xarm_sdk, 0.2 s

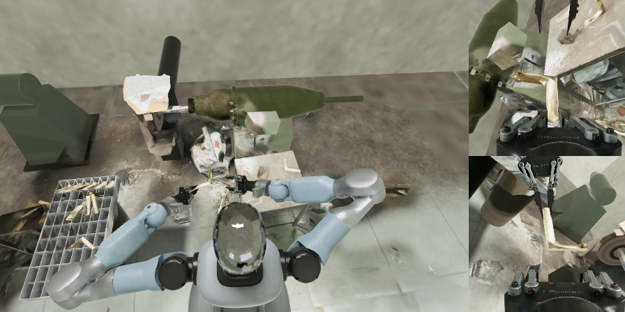R 440 38 218, 41 80 -45, 73 1 68, 49. L 431 191 197, 68 -50 -54, -68 -15 -72, 17. Camera -150 13 1352, 55 -2 -83, -5 -100 -1
right.set_servo_cartesian([440.0, 37.7, 217.8, 123.4, -35.6, 131.9])
right.set_gripper_position(402)
left.set_servo_cartesian([431.1, 190.7, 196.6, -126.9, -26.4, -107.9])
left.set_gripper_position(139)

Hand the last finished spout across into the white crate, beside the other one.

right.set_servo_cartesian([456.1, 28.1, 209.1, 117.9, -41.9, 141.4])
right.set_gripper_position(408)
left.set_servo_cartesian([398.5, 232.3, 189.9, -124.6, -32.0, -98.5])
left.set_gripper_position(0)
